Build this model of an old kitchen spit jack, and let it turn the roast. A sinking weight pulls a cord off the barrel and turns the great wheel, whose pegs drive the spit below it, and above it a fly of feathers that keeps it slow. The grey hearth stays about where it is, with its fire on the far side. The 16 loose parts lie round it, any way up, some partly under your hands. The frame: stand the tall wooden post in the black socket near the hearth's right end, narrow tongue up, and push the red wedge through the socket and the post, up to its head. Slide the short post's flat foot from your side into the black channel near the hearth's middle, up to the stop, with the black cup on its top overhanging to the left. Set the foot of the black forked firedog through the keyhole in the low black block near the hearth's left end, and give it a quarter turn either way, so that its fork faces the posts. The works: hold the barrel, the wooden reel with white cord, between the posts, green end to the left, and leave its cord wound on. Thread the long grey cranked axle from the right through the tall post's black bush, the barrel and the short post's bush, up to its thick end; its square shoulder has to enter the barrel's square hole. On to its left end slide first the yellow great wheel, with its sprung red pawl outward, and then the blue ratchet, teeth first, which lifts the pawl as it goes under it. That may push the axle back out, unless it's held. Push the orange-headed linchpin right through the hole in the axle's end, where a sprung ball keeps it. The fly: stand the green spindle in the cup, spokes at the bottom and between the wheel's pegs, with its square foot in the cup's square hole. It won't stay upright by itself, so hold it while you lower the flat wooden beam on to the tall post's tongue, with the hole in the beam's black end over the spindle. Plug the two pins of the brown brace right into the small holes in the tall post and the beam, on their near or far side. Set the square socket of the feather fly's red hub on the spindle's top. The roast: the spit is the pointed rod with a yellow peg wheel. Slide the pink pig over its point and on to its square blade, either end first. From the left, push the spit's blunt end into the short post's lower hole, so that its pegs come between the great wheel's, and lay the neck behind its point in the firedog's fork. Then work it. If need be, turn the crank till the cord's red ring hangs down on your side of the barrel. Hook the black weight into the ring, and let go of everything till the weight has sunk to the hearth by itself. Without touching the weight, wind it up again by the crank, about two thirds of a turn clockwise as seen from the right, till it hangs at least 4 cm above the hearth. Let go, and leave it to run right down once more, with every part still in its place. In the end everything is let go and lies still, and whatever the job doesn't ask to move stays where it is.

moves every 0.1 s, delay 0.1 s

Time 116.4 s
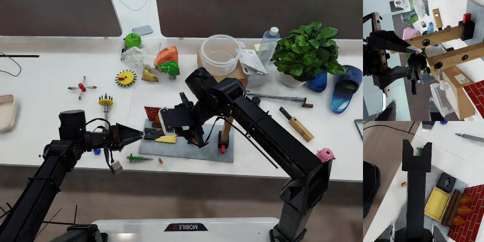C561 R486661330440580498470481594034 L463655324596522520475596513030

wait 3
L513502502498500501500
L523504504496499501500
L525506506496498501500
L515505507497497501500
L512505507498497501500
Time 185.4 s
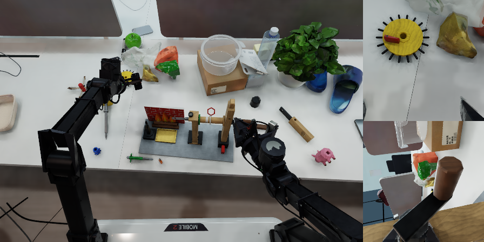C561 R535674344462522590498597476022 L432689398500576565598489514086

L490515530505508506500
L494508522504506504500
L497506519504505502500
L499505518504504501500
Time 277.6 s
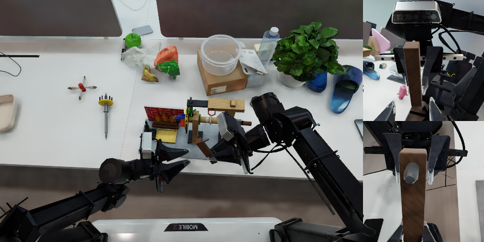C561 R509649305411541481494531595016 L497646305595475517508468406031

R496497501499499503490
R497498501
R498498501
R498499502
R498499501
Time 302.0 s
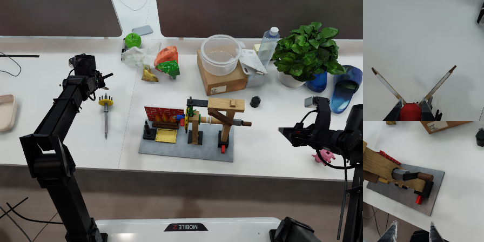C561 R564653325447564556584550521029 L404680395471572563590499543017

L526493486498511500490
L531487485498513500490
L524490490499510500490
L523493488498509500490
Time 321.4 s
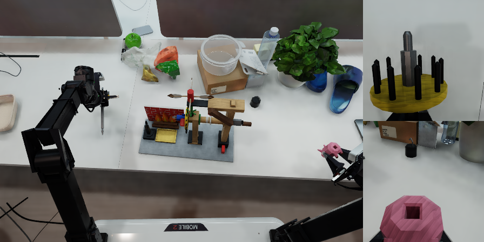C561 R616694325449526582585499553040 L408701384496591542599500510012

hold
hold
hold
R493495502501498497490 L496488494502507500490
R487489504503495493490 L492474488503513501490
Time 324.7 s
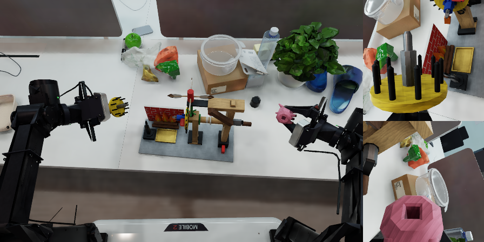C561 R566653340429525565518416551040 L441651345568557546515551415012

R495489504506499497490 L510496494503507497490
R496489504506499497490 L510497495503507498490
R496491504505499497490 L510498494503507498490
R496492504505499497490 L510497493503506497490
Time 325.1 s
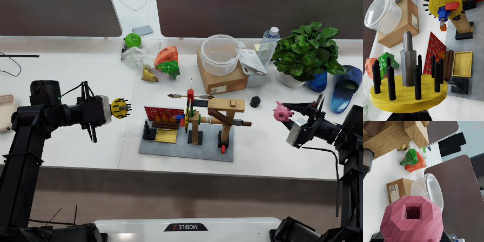C561 R564651340427523565515413548040 L443649344571555545510555417012

R498492504505500497490 L508498495501505497490
R500493503504500498490 L506499498501504497490
R501495503503501498490 L504500499500503498490
R501495502 L504500500500502498490
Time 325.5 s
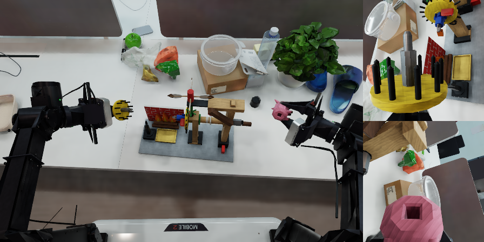C561 R563650341427523564513412546040 L445648342572554544507557418012

R501495502 L503500500499502498490
R501496502 L503500500
R501497502 L502500500
R500498501
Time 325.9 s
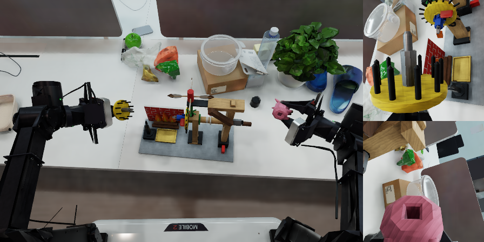C561 R563649341428522565513411544040 L445649342573553542507557418012

hold
R493492503505497498490 L510495493505506499490
R485486505509495496490 L520490486510513499490
R480480507512493495490 L527486481514517499490
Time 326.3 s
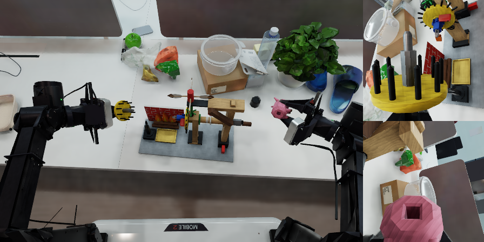C561 R561648342427521564510410542040 L447648341576551540503559419012

R480478508513494495490 L527487481515517499490
R480479508513494496490 L527488481515517499490
R481480507513494496490 L527488482515517498490
R481479507514494496490 L527489482515516498490
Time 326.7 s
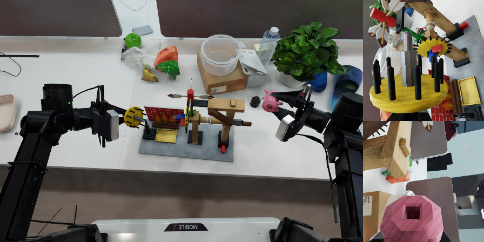C561 R553641344422515560502404527040 L458643334585543531488572432012

R481480508514494496490 L527489482516516497490
R481480509513494497490 L528489482516516497490
R481479509513494497490 L529489482516516497490
R481480508514495498490 L530490482516515497490
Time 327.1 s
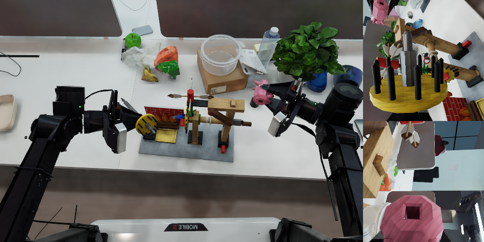C561 R545633346417509555496401511040 L469639327591536520478584451012

R481480508514495498490 L531490482517515496490
R481480508514495499490 L531490482517514495490
R481479508514494499490 L531491483517514495490
R481479508514494499490 L532491483517514495490
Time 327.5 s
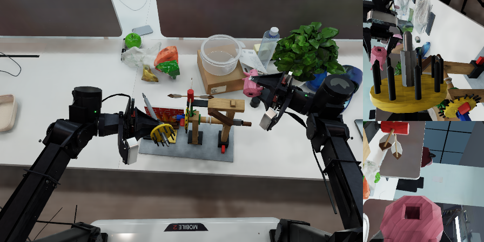C561 R537627349412502548495400494040 L481636320596528507474593473012

R482479507514494500490 L532492484517514494490
R481480507514494500490 L533495485516513494490
R481479507514494501490 L534496485516512494490
R488485505510497501490 L522497491511507496490
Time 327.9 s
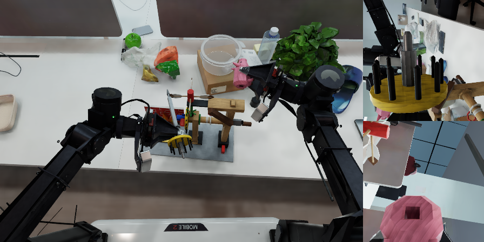C561 R529620351408494539496403477040 L494633313597521493478598497012

R491488502508498501490 L523498493511506495490
R491489502508498501490 L529499491512508494490
R492491502507498501490 L525500492511506496490
R496496497504500500490 L525500494511505495490
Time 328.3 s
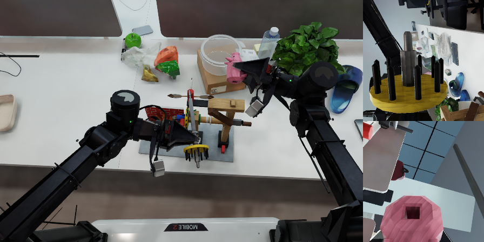C561 R525616352406490534498406467040 L504632308597517483485598512012

R499500493 L529500493512506494490
R500502493 L530500494512505494490
R500503495 L525500496510503495490
R500502496 L522499498508501496490
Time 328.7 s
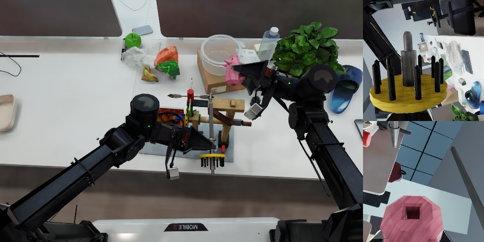C561 R524616349406489533499406465040 L514634304596513474493597524012

R501500497 L519500500507501497490
R501499498 L516500501506500497490
R501500499 L512500501505499497490
R501500500 L511499501504499497490
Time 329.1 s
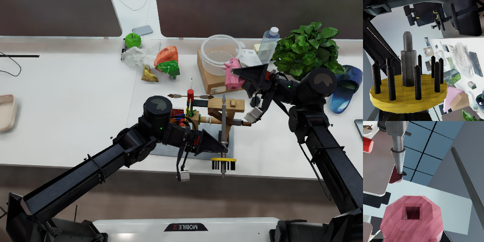C561 R524617347406490533499406466040 L520634302595512471497595530012

R501500500 L509499502504499498490
R501499500 L509500503503498499490
R501499500 L509499503503498498490
R501499500 L510500502503499498490
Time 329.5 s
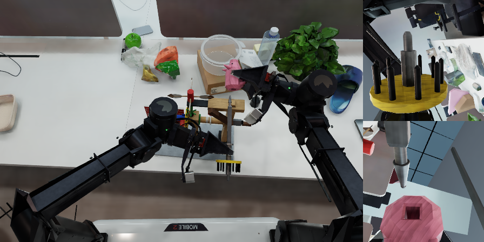C561 R524617347406490533499406466040 L523635301594511469499594533012

L507499503503498498490
L504498504502497499490
L502497504502497499490
L501498504502497499490
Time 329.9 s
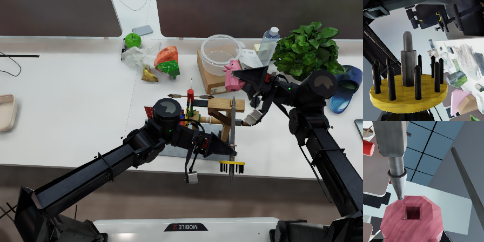C561 R524617346406490533498406465040 L525635301594511468501594534012

L501498504501497499490
L502498504
L501498503
hold
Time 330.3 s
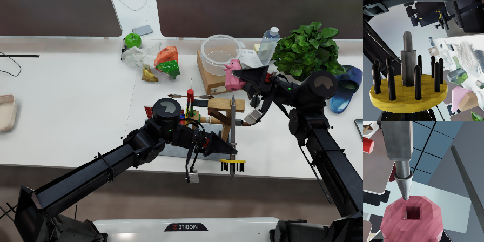C561 R524617347407489534498407465040 L525635302595510470501594535012

hold
hold
hold
R511493503 L500502495
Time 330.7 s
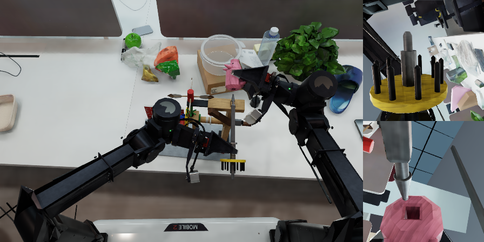C561 R524617347407489534498407464040 L525635302595510471500594535012

R522486507 L500505490
R520489505493499502490 L500507488501501500490
R509497500486498503490 L500508490502501499490
R500503496481498505490 L502513496506501496490
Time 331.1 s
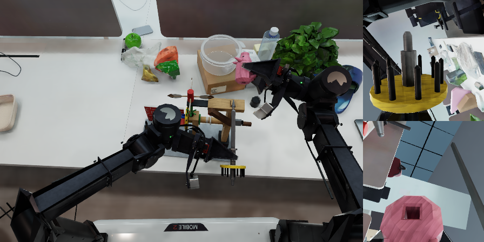C561 R530613348407489535499405467040 L525637299595511470500594535012

R498505494478499505490 L503518500510501494490
R496506494477500505490 L504520504512501492490
R496509495476500505490 L504521504512501492490
R496510496476500505490 L504520504512501492490
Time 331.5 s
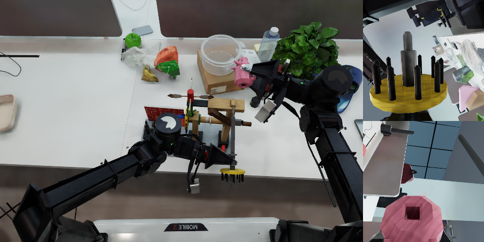C561 R529614346407493536504400491040 L526644298595508470507589544012

R496510495476500505490 L504519504512502492490
R495509495476500505490 L503520504512502492490
R495509495476500504490 L503520503512501492490
R496508495476501504490 L503520503512501492490
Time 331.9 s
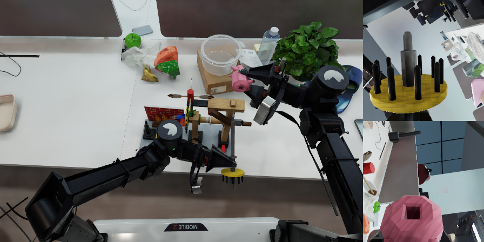C561 R528617344408498538509402519040 L527652300595503470515582556012

R496507494477501504490 L503520503512501492490
R495507493477501504490 L503521503512502492490
R495507492477500504490 L503520503512501492490
R495508492476500503490 L502520504512501492490
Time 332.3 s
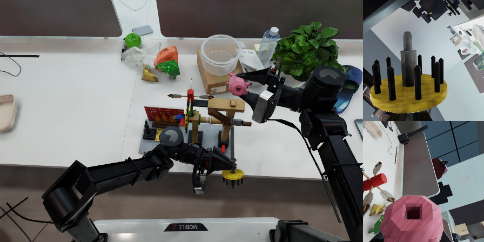C561 R526620342409506540514411544040 L529660300595499469523572566012

R495507492476501503490 L502520503512501492490
R495508492476501503490 L502521504512500492490
R495508492477501503490 L503520503512500492490
R494508492477501502490 L503520504513500493490
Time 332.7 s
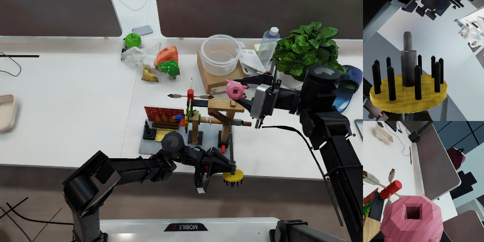C561 R525622340409515540517427566040 L530667302594494467529560575012

R494508492476502502490 L502520503513500493490
R495508492476502501490 L502520504512500492490
R495509492476502501490 L503520504512500492490
R495509492476502501490 L503520504512500492490
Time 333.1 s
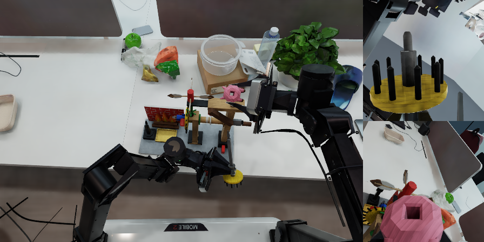C561 R523625338411525538520447583040 L531676302593492466534547582012

R494509492476502501490 L503519504513500492490
R494509492476503501490 L501512503509500495490
R494509491476503501490 L500505502504499497490
R495508491476503500490
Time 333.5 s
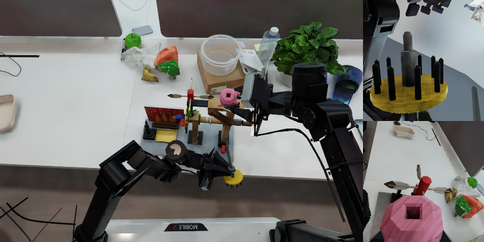C561 R521628335413535533524471593040 L532681303593489464538534586012

R495508491476503499490 L500502502
R495508491476503499490 L500502502
R494509491476503499490 L500502502
R494509490476504498490 L500502502
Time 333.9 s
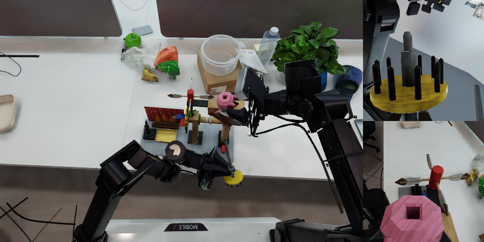C561 R519630333415546527528496596040 L532681303592488464538533586012

R494508489476504498490 L500501502
R494507489476504498490
R494508490476504497490
R496511489481503498490
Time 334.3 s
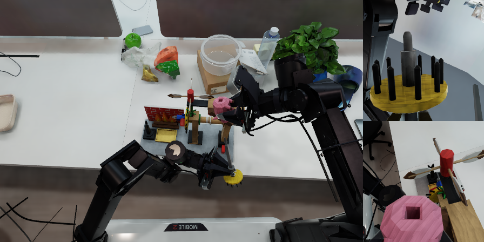C561 R517633330419556518534520592040 L532681303593488464537533587012

R499512489486502499490
R499509491491501500490
R499506492495500501490
R500505493497500501490
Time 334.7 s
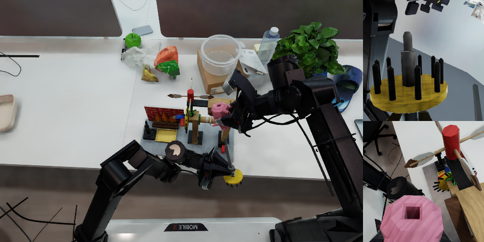C561 R517638328422561512538532587040 L532681303593488465537533587012

R500505494
R500505495
R500505495
R500503496
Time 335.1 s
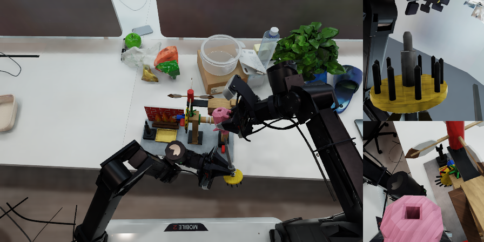C561 R518640326422562512539532586040 L532681303593488465537533587012

R499500497
R499499498
R499498498
R499498498
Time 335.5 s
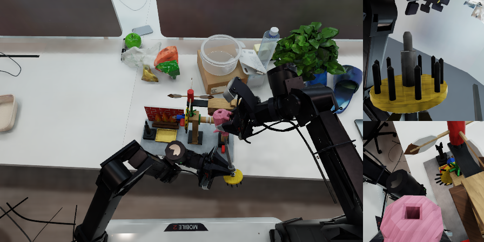C561 R518641326422562512539532586040 L532681303593488465537533587012

R498498498
R498498498
R498498498
R498498498
R499499498
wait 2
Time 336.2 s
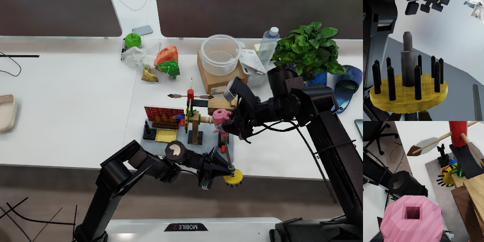C561 R518641325421561511538533586040 L532681303593488465537533587012

hold
R500501499
R500503498
R500503497
R500503498
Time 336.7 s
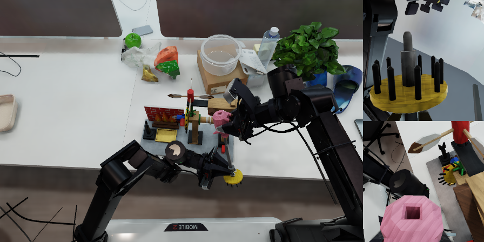C561 R518642325421561510538534586040 L532681303593488465537533587012

R500504498
R501505498
R501506498
R501506499
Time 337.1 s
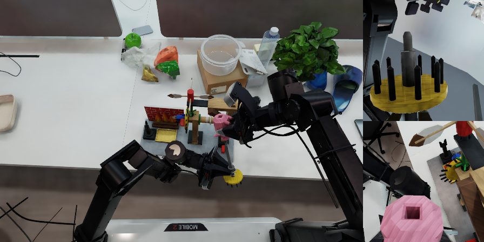C561 R518644323421561510538534586040 L532681303593488465537533587012

R502506498
R501504499
R501505499
R502507498
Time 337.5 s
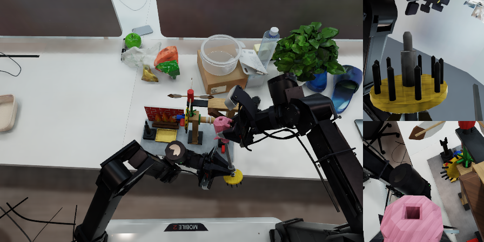C561 R519646322421560511538535586040 L532681303593488464537533587012

R502507498
R502507498
R503508497
R502505498
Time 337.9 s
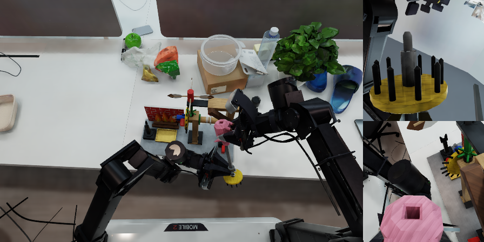C561 R519648321421560511538535586040 L532681303593488464538532587012

R501504499
R502506498
R502507497
R502508496
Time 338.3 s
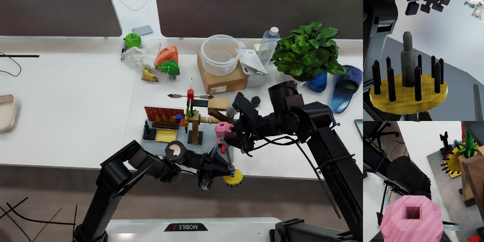C561 R520650320421560511538534586040 L532681303593488464538533587012

R502509496
R502508497
R502509496
R503510495
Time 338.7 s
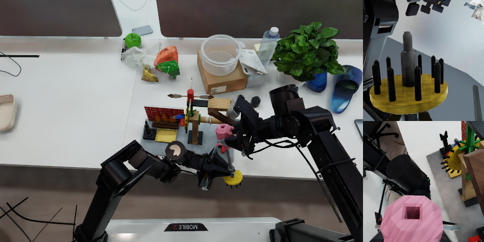C561 R520651320420559512538533587040 L531682303593489464538533586012

R503512494
R503513494498499498490 L501498501
R503514494497500497490
R503511495498500497490
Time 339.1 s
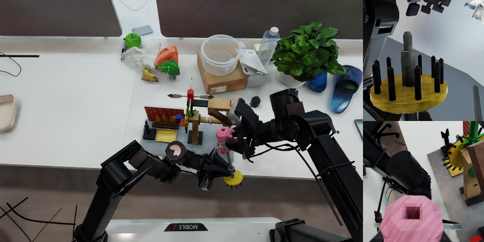C561 R521654318420559512537533587040 L532682303593489464538533586012

R504510496
R504512495498500498490
R504513494498500498490
R504513494498500497490
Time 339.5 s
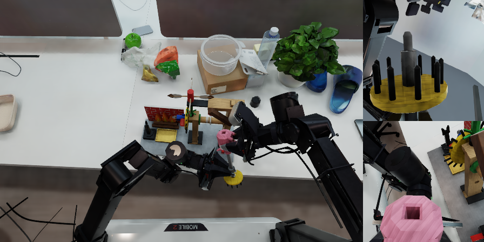C561 R521656317420559511537533587040 L532682303593488464538533586012

R503511495
R503510496498501498490
R503510496
R503510495
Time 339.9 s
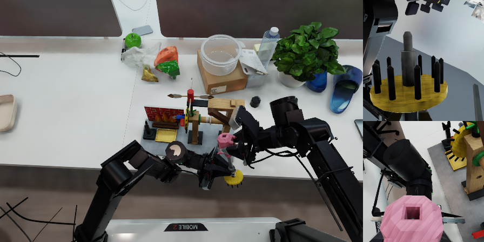C561 R522658316420559511537533587040 L532681303593488464537533587012

R503508496
R503509496
R503510495
R503509496
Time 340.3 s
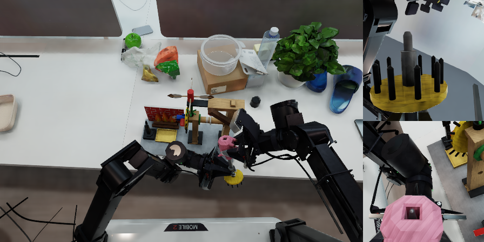C561 R523661315420559512537533587040 L532681303593488465537533587012

R503509496
R503510495
R503509495
R503509495
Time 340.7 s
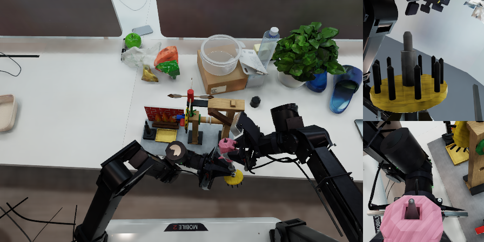C561 R523663314420559512537533587040 L532682303593488464537533587012

R503510495
R503509496
R503509496
R503510495
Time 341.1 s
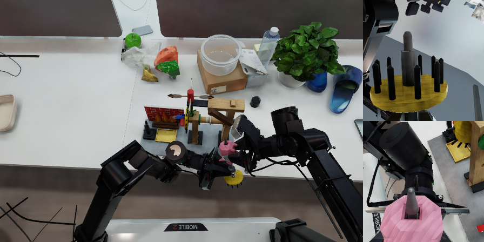C561 R524665313420559512537533587040 L532682303593488464538533587012

R503509496
R503509496
R503510495
R503509496
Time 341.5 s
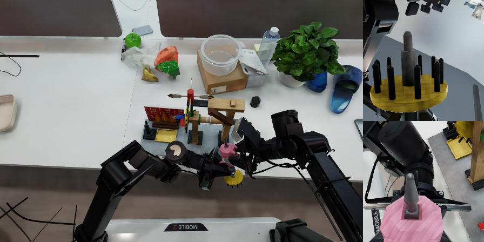C561 R524667312420559512537533587040 L532682303593488464538533587012

R503508496
R503509495
R503508495
R502506497
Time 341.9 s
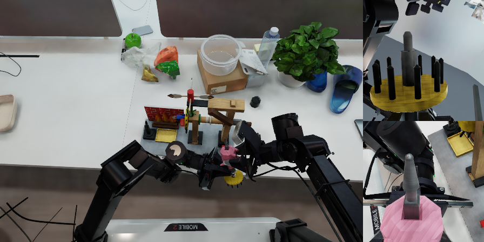C561 R525669311420559512537533587040 L532682303593488464538533587012

R502504498
R502504498
R502504498
R501504498
R501504498
R502503498
R501503499
R501503499
R501502499
R501502499
R501502499
R501502499
R501502499
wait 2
R500500500
R500499499
R500499499500500500515
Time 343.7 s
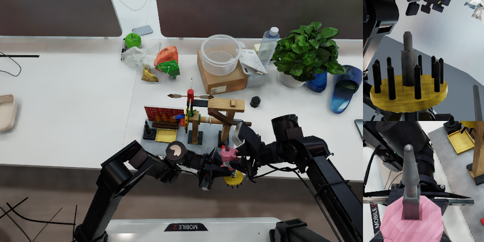C561 R525670310421560511537533587040 L532682303593488464538533586012

R500499500500500500515
R500499500500500501513
R496493505504499504500 L501500496
R496492505504499504500 L501500494
